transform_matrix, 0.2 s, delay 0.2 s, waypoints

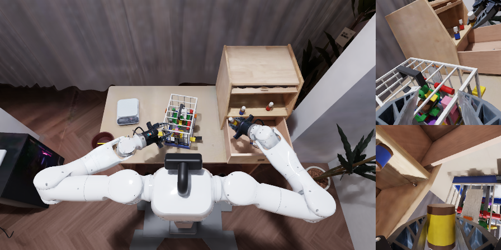R 405 -259 257, 68 43 -60, -70 61 -36, 28. L 351 85 257, 56 -77 -31, -82 -49 -29, 44. Camera -173 -10 1274, 48 -1 -88, 1 -100 1
right matrix: -0.214 -0.702 0.679 0.405 -0.665 0.614 0.425 -0.259 -0.716 -0.360 -0.598 0.257; gripper: 0.028
left matrix: -0.073 -0.823 0.564 0.351 -0.419 -0.488 -0.766 0.085 0.905 -0.292 -0.309 0.257; gripper: 0.044

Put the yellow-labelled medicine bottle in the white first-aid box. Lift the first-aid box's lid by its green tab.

right matrix: 0.019 -0.900 0.436 0.394 -0.808 0.243 0.537 -0.139 -0.589 -0.363 -0.722 0.257; gripper: 0.000
left matrix: 0.094 -0.937 0.338 0.370 -0.217 -0.350 -0.911 0.007 0.972 0.013 -0.236 0.293; gripper: 0.046
